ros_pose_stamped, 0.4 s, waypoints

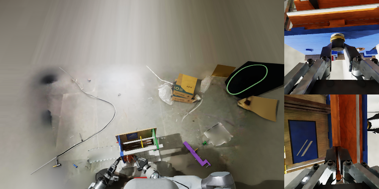R 354 104 172, 67 69 -26, -72 70 0, 5. L 340 198 131, 83 -55 6, 9 2 -100, 20. Camera 41 14 1564, 50 2 -87, 1 -100 -2
right_pose: {position: {x: 0.3535, y: 0.1041, z: 0.1719}, orientation: {x: -0.308, y: 0.730, z: 0.239, w: 0.561}}
right_gripper: {position: 0.0049}
left_pose: {position: {x: 0.3397, y: 0.1979, z: 0.1307}, orientation: {x: -0.306, y: 0.614, z: -0.630, w: 0.366}}
left_gripper: {position: 0.0203}

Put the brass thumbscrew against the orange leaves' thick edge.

right_gripper: {position: 0.0000}
left_pose: {position: {x: 0.3391, y: 0.1982, z: 0.1341}, orientation: {x: -0.304, y: 0.607, z: -0.638, w: 0.364}}
left_gripper: {position: 0.0325}
